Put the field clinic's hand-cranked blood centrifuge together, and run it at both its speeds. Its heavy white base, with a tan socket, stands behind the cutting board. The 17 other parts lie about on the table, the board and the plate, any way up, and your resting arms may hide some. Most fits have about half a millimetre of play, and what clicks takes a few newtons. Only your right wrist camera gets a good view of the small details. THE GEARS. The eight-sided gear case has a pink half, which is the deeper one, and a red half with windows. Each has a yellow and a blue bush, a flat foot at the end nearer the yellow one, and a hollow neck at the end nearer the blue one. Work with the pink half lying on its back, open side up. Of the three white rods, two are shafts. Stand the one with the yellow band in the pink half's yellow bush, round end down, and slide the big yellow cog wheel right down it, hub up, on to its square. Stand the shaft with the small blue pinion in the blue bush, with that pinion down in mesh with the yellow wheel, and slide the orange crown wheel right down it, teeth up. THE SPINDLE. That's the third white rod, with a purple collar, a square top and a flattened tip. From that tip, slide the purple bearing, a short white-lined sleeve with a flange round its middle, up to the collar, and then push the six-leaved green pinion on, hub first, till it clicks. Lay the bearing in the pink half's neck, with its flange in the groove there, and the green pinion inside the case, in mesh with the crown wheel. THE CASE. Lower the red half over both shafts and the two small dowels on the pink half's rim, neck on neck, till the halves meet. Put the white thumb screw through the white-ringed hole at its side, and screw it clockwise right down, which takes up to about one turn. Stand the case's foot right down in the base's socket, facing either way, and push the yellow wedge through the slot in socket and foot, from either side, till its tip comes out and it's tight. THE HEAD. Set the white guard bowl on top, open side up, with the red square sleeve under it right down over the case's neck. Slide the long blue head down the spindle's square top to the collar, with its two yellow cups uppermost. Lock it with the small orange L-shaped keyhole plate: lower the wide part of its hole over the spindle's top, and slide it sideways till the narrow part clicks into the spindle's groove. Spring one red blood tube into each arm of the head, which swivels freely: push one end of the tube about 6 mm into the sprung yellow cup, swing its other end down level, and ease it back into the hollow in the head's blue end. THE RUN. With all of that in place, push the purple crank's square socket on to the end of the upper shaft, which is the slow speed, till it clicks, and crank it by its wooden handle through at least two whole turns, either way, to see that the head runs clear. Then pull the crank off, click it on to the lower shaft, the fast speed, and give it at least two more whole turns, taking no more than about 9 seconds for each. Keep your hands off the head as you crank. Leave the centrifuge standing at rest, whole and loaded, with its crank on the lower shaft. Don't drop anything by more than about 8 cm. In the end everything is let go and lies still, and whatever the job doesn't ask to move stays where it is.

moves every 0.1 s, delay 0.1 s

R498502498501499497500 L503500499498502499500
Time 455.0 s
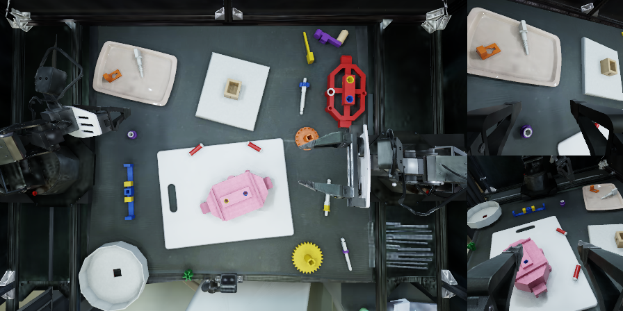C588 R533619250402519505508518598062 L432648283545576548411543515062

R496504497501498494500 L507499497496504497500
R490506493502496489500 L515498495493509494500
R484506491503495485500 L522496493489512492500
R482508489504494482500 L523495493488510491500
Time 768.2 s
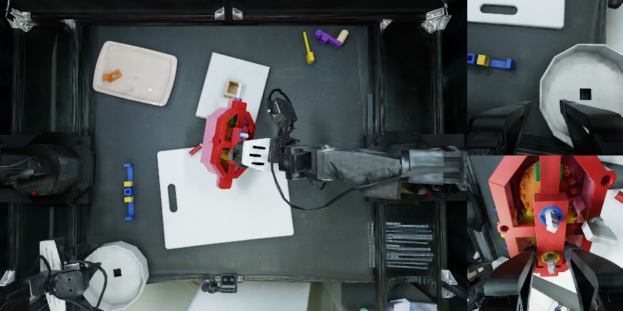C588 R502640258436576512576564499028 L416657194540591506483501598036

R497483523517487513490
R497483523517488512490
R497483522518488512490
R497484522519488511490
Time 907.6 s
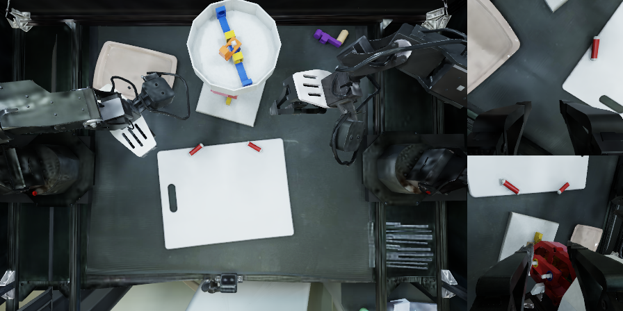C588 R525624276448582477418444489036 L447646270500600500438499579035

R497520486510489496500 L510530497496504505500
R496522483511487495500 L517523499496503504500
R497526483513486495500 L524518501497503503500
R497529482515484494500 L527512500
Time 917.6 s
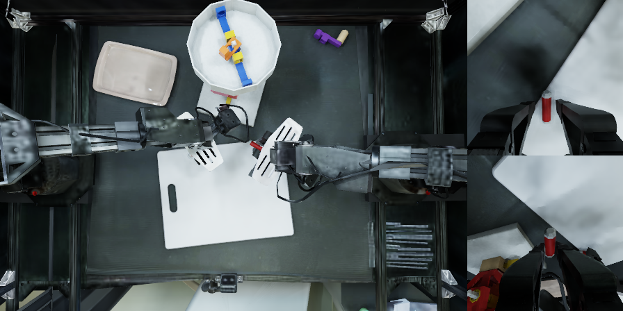C588 R517655262476596513445497417010 L476672261493600494440501580026

R494452510494508500491 L494503498
R495464507496506501491 L494503498
R495465508496506501491 L494503498
R494460509495506501491 L494502498
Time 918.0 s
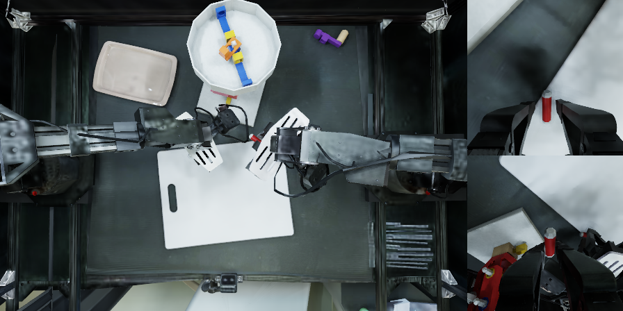C588 R517643264479597509438494422010 L476672260494600494440501580026

R494454512495508500491 L494503498
R495464510496506501491 L494503498
R495465510496506501491 L495502498
R494460511495507501491 L495503498
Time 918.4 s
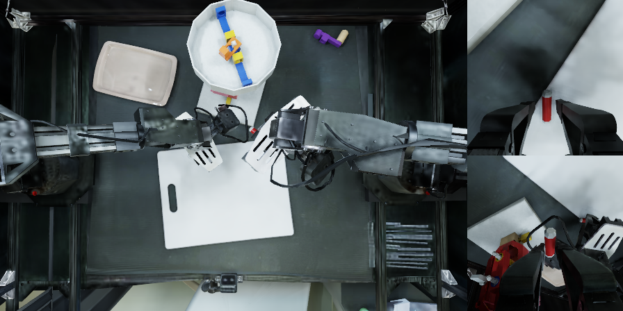C588 R516632266481598505433491427010 L476672260494600494440501580026

R494455514495509500491 L495503498
R495468511496507500491 L495502498
R495470512495507500491 L495502498
R494466514494508499491 L495502497
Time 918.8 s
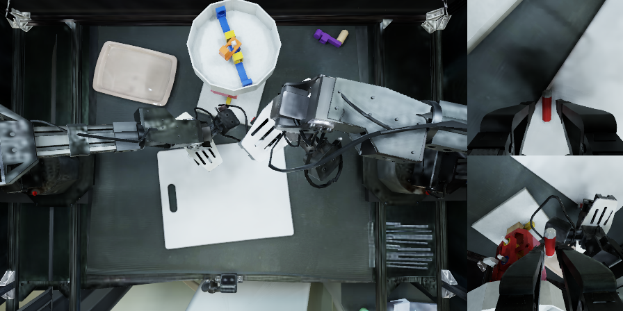C588 R515619270483598502427488432010 L476672260494600494440501580026

R493460517493510499491 L496502497
R495471514495507500491 L496502498
R494471515494508500491 L496502498
R493468518493511499491 L495503498
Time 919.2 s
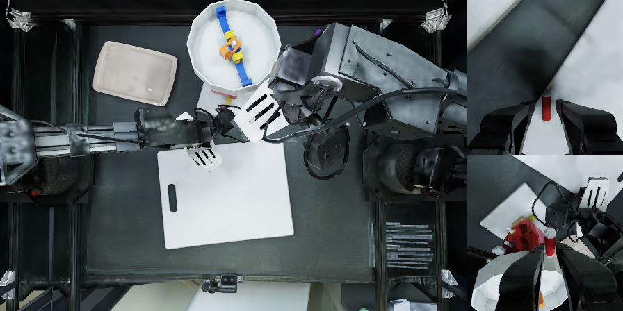C588 R513609274484599497421486440010 L476672260494600494440501580026

R494465520492512498491 L496502499
R494470524490514497491 L496503499
R493475525489516497491 L496502499
R493492524488518497491 L496502499
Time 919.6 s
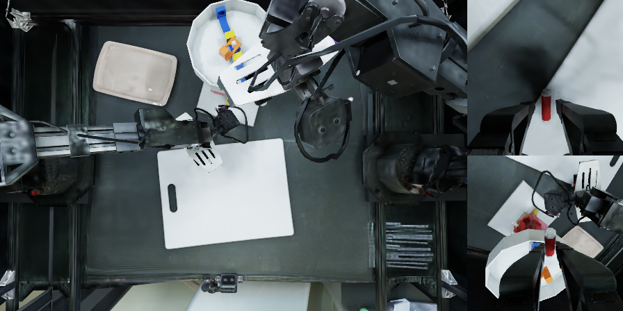C588 R510598282487598488411483457010 L476672260494600494440501580026

R495504521488517498491 L496502499
R496507513492511499491 L496502499
R497507509495507500491 L496502499
R497507505497504501491 L496502499
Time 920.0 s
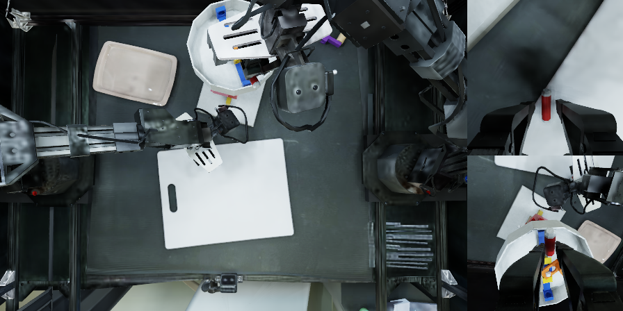C588 R509600287488597479405483473010 L476672260493600494440501580026

R497509504497503500491 L497502499
R499510505497504500491 L498502499
R500509505498504500491 L498502499
R500507504498503500491 L498502499
